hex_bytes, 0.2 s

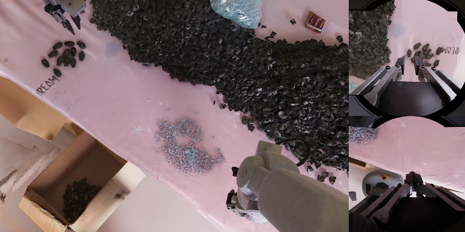R 154 894 167, 1 100 0, 96 0 -27, 3. L -279 877 678, 16 98 -11, -60 0 -80, 23. Camera 953, 0 91 42, 100 0 0

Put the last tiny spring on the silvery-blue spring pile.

7FC8027FF800800800FFF800800800800800800C35
